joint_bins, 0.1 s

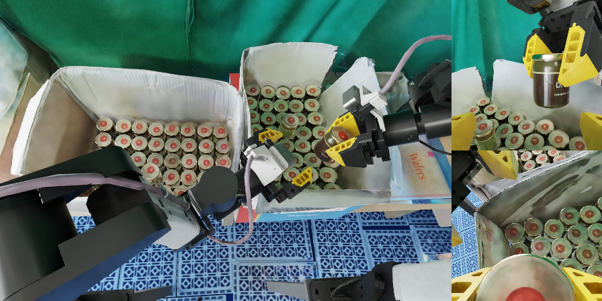R joints -19 95 65 -71 -50 -89, 282 -235 466, 13 76 -63, 93 -32 -19, 48. L joints -58 120 40 82 0 3, 260 -146 461, 52 -85 4, -85 -52 -6, 80. Camera 53 5 888, 46 -5 -89, -5 -100 3

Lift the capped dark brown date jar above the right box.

128 128 128 128 128 129 111 128 128 128 128 128 128 217
